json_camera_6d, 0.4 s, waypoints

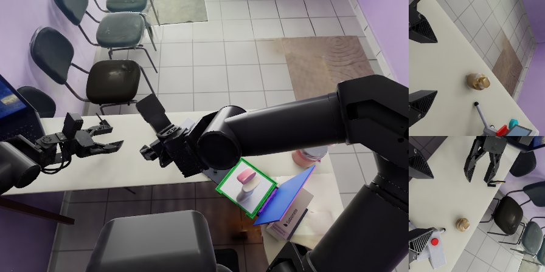R -133 15 711, -37 -6 93, 78 -56 28, 73. L -334 2 932, 58 -17 79, 66 67 -34, 71. Camera 919, 0 -45 -89
{"right": {"position": [-0.133, 0.015, 0.711], "rotation": [-0.500, -0.828, -0.255, 0.781, -0.558, 0.281], "gripper": 0.073}, "left": {"position": [-0.334, 0.002, 0.932], "rotation": [0.469, -0.726, -0.502, 0.663, 0.665, -0.342], "gripper": 0.071}}

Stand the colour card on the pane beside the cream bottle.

{"right": {"position": [-0.133, 0.014, 0.711], "rotation": [-0.499, -0.828, -0.255, 0.781, -0.558, 0.281], "gripper": 0.074}, "left": {"position": [-0.452, -0.071, 0.907], "rotation": [0.452, -0.725, -0.520, 0.704, 0.648, -0.291], "gripper": 0.072}}
